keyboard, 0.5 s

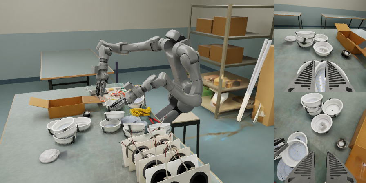R -281 642 1692, -11 90 -42, -74 21 64, 40. L -170 675 1527, -84 53 -10, -16 -8 98, 34. Camera 823, 0 34 94, 100 0 0

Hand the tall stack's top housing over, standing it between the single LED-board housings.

R> x1 L> d5 f23 s7 k8 e3 z2
